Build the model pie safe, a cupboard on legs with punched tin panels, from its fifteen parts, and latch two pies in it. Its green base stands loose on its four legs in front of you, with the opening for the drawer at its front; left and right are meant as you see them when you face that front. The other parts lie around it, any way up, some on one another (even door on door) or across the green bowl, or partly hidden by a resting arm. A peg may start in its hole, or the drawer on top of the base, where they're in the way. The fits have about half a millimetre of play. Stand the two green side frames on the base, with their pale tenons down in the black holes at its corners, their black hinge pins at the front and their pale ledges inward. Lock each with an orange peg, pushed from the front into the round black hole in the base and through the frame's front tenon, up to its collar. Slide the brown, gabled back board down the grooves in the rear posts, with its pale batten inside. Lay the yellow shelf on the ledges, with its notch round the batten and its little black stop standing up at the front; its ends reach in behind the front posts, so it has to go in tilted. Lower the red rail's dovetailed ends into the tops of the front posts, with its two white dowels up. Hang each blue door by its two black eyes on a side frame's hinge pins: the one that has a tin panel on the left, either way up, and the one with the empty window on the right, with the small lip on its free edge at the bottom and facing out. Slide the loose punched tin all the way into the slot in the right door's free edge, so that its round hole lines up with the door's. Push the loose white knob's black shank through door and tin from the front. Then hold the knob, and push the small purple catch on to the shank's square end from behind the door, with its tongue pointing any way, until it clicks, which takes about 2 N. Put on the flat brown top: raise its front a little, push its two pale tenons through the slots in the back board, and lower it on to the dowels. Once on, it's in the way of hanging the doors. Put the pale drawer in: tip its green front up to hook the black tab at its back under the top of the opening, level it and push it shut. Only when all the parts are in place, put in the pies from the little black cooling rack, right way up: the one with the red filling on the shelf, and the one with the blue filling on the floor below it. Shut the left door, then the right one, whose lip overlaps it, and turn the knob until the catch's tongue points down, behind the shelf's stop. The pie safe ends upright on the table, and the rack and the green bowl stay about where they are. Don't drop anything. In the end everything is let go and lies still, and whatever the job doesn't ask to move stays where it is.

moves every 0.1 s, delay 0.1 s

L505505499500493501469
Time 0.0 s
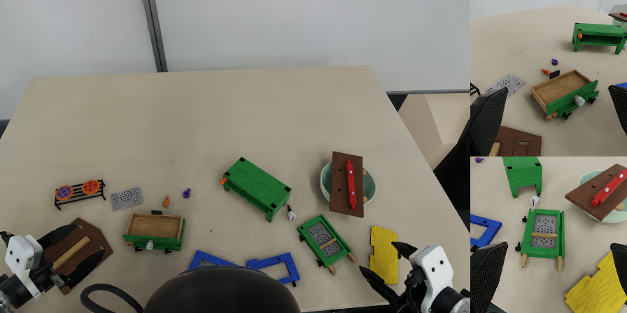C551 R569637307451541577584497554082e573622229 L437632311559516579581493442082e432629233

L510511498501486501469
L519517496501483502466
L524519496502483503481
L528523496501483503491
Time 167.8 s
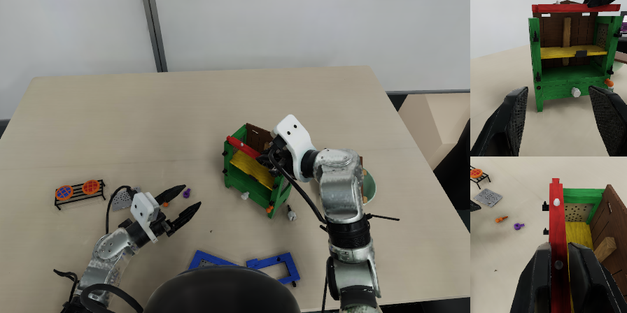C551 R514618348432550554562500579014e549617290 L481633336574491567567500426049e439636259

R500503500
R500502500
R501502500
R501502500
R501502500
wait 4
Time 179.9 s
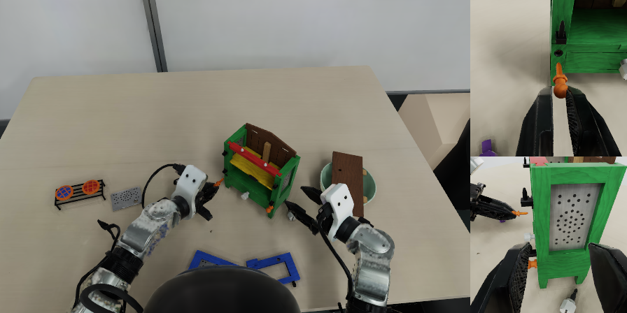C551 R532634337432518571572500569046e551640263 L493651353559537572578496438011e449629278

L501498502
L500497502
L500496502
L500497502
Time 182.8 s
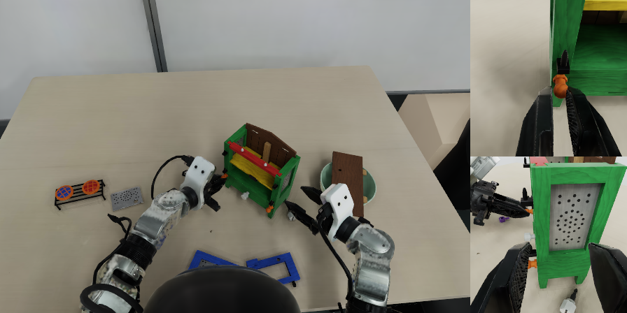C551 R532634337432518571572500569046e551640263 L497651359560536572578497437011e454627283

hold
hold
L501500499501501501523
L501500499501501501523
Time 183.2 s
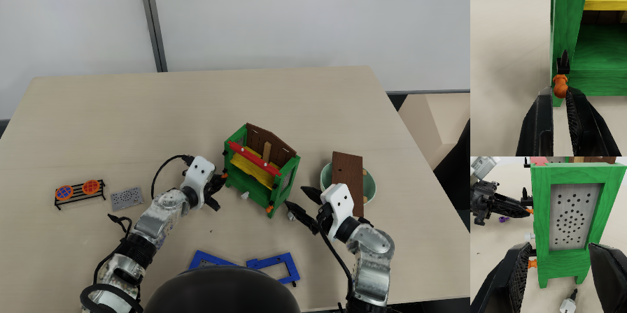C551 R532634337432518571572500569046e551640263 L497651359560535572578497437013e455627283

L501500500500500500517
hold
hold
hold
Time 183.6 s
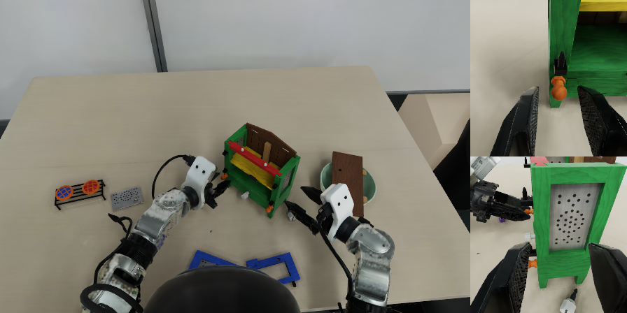C551 R532634337432518571572500569046e551640263 L497651359560535572577498437032e454627283

hold
R499502497498495495513 L495498494
R499503494497489490513 L489495489
R497506491495485486513 L485489480501502498510
R496507489495483486507 L484485474501504497510
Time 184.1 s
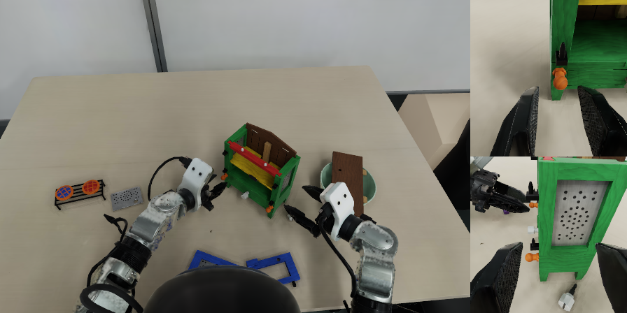C551 R532635335429525565567496574060e554638264 L494650356560536572577498437034e451628280

R496507488496485488510 L487480468503508497514
R497507489497487490507 L492476465505510497510
R497506490497489491500 L494476465505511497506
R497505490498489490507e517488501 L496475465505511496500
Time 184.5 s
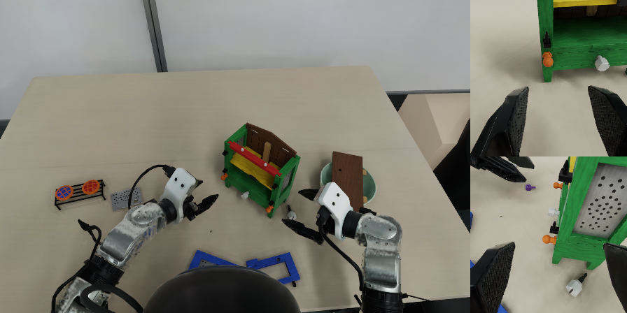C551 R531638331423539550551491586071e560635266 L489644346566533568572500430049e441628273

R498505489498489490507e518486500 L497475465505511496500
R496505488498488492500 L497475465505511496500
R495506488497488493500 L497474465506512496500
R496506488497488492500 L497474464507512497500
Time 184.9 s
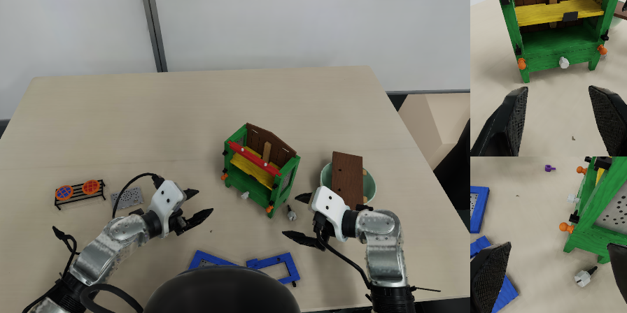C551 R530640327423551538537488592077e565631266 L488637333575527560562503421049e433626265

R498504489498490492500e513485502 L498476467506511497500
R498506487497488489500e515482502 L499483480504507497500
R496507484496486489500 L499491492502503498500
R493508483496484488500 L498497499
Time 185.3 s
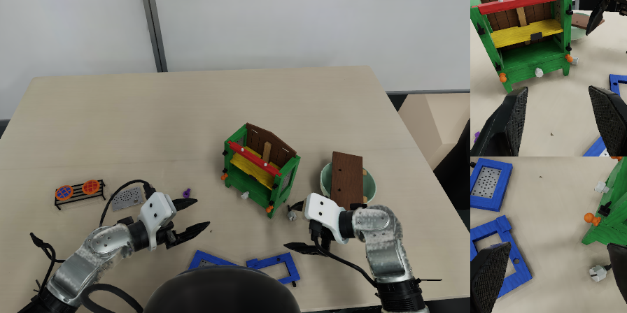C551 R529643322426562524521488597077e569626267 L488630324582522552552507415049e429624259

R495509482497484487500 L497500500
R497510483497484486500e509481506 L497500500
R497511483497484486500e509480507 L497500500
R495511483496484488500 L497501500
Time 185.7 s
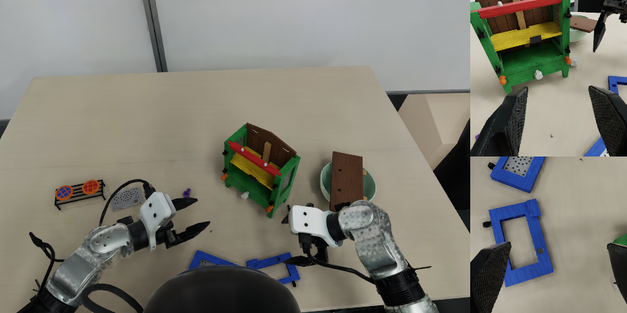C551 R528647315435575506498491600077e571622269 L488630324583521552552507415049e428624259

R493511484496485490500 L498501500
R498508490498490491500
R500507495500494493500e503487506
R500505498500496495500e504486505
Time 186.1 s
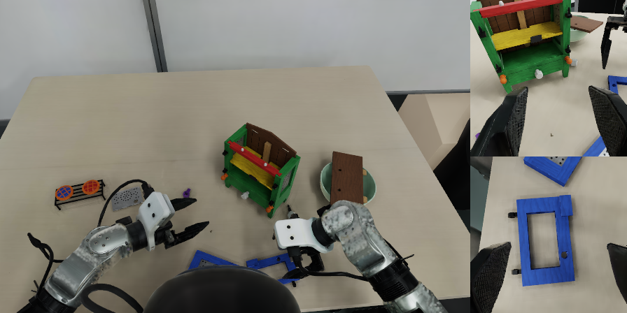C551 R526652309445583492480497598077e571618272 L488630324583521552552507415049e428623259

R498505497499496497500
R496505497499496498500
R499503499500497498500
R499503501501497498500e501492505
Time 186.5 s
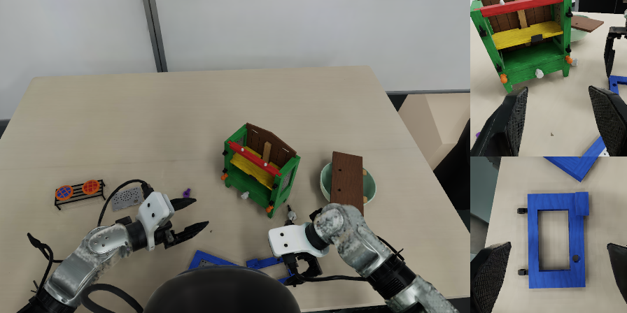C551 R525655307450585486474500597077e572615273 L487630324583521552552506415049e428623259

R499502502501498498500e501490505
R499500502
R500499503
R501496505
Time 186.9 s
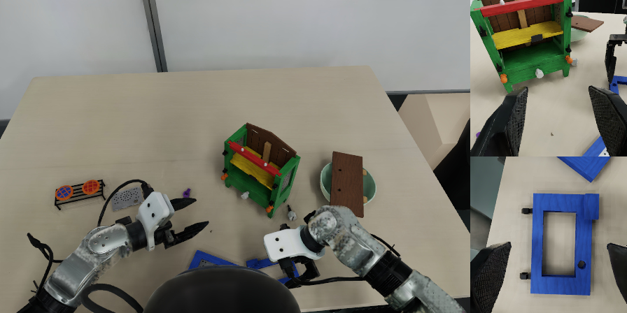C551 R524657305453587484470502595077e572614274 L487630324583521552552506415049e428623259

R501495506502502501500
R501495506502502501500
R501495506
R501495506
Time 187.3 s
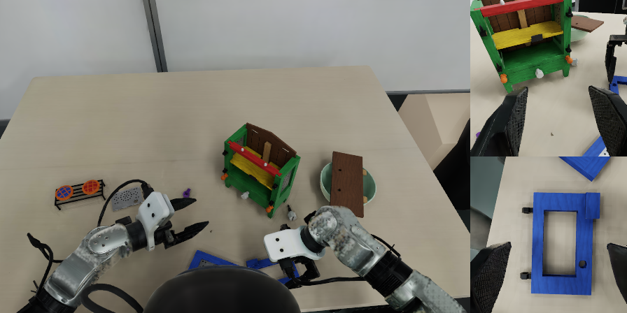C551 R524657305453587484470502595077e572613274 L487630324583521552552506415049e428623259

R501497504
R500499502
hold
hold
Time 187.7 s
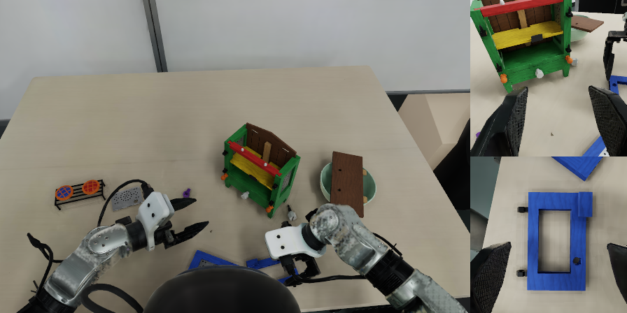C551 R525656307452587486471500596077e572613275 L487630324583521552552506415049e428623259

hold
R496506499
R493511499
R492515498
R497512498
R498511497
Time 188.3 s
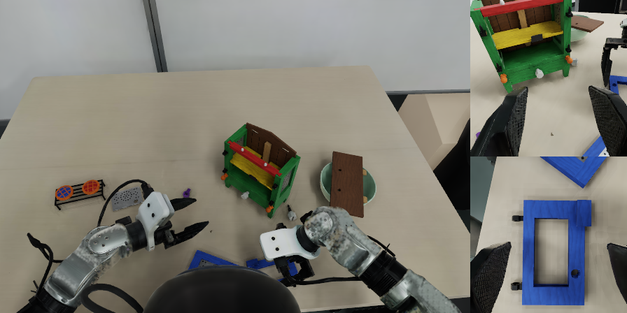C551 R522658307451586486472500596077e571615275 L487630324583521552552506415049e428623259

R498510497
R497511497e499499501
R497511497e499499502
R497510496
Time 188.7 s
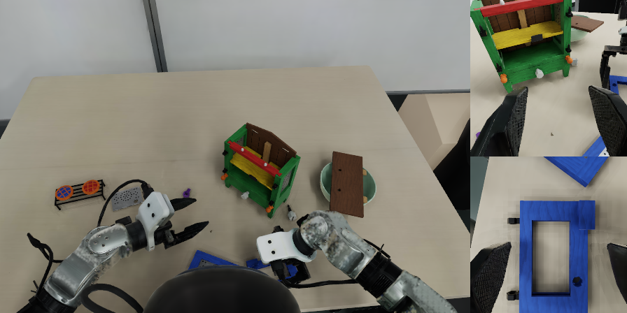C551 R521661306452587487472499596077e570616275 L487630324583521552552506415049e428623259

R496509496
R496506497500499500460
R499505497500499499460
R500503498500500499460
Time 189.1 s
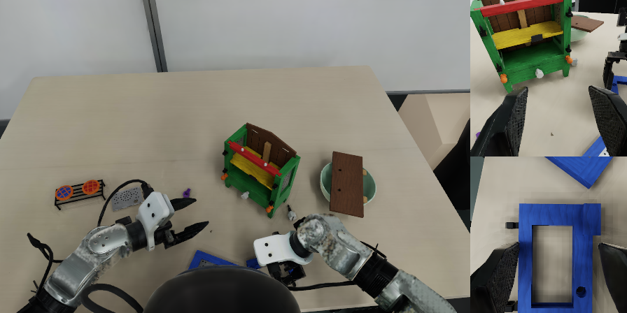C551 R520663306452587487472499596061e570616276 L487630324583521552552506415049e428623259

R500503497499499499460
R500503497499499499460
R500503497499499500460
R500503498
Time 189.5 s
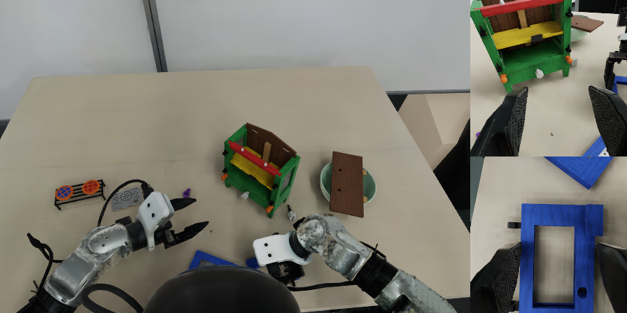C551 R520663306452587487472499596059e569616276 L487630324583521552552506415049e428623259

R500503498
R500503498
R501503498
R501503498
R500503498
R501503498
R501503498
R500493499500500499490 L512497491500500500476
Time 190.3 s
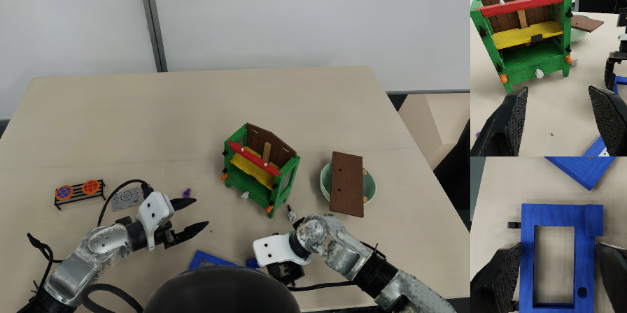C551 R520663306452586486471499596059e570616276 L487630324583521552552506415049e428624259

R500484500501500499490 L524494483500500500476
R499481500502499500490 L526494481499500500486
R498482502507496501490 L516498488
R497485502511493500490 L507499495
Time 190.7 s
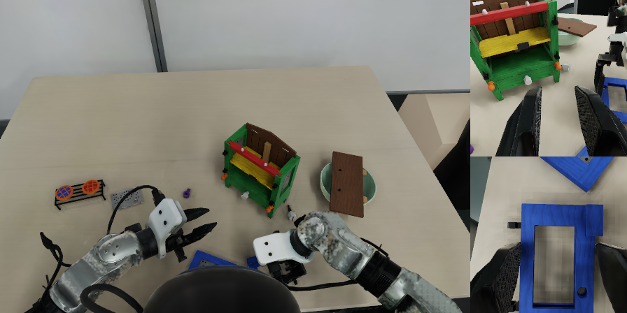C551 R520659306453588488471498596059e570614276 L493628319582522553553507415027e429624259

R496487504515491499490 L503500499
R495488505516491498490 L503500499
R495489507517490498490 L502500499
R494489507518490498490 L502499500
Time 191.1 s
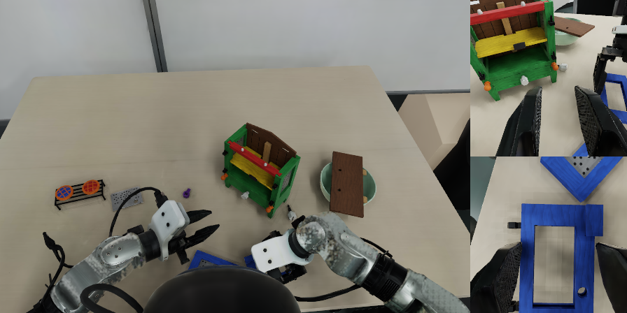C551 R519656306455589496461484591059e572612275 L494628319582522553553506415027e429624259

R493490508520489497490
R493490507520488497490
R492491508521488497490
R492491508521488497490
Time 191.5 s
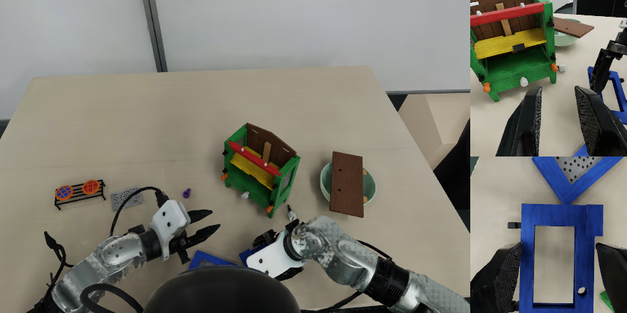C551 R516653308456589510450466579059e573611275 L494628319582522552552506415027e429624259

R491491509521488497490
R492492509521488497490
R491492509521488497490
R491493509521488496490
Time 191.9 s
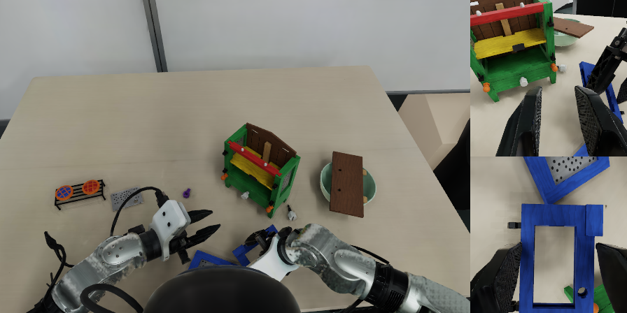C551 R513651311456586526439450561059e573610275 L495628319582522552552506415027e429624259

R491493508520488496490
R491493508520488497490
R490493508520488497490
R490494508520489497490
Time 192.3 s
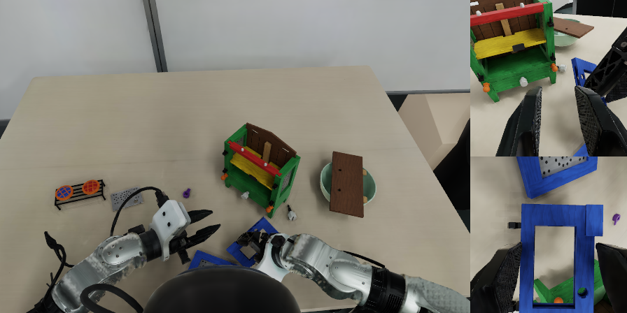C551 R510649313454580539430441539059e573610275 L495628319582522552552506415027e429624259

R490494508519489497490
R490494508519488497490
R490494507520488497490
R490495508520488497490
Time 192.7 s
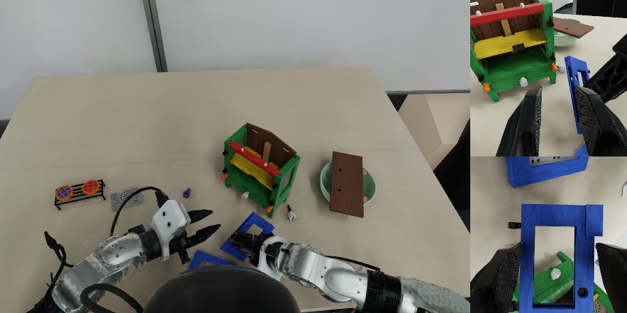C551 R507647315450571549424437515059e572611275 L495628319582522552552506415027e429624259

R490495508521488497490
R490496508520488497490
R490496508520488497490
R491496507520489497490
